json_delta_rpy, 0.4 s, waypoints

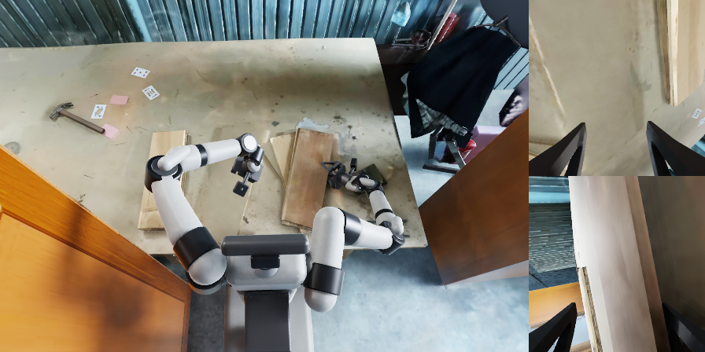R 488 -270 48, 67 65 -35, -25 -25 -94, 70. L 394 90 213, 21 47 -86, 27 82 51, 50. Camera -184 -4 1292, 46 0 -89, -3 -100 -2

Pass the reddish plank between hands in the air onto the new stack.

{"right": {"position": {"x": -2.8, "y": 0.1, "z": 4.5}, "rotation": {"roll": 0.9, "pitch": -4.4, "yaw": 0.4}, "grip": 0.46}, "left": {"position": {"x": -36.8, "y": 77.3, "z": 8.0}, "rotation": {"roll": 12.2, "pitch": -7.4, "yaw": -5.0}, "grip": 0.56}}
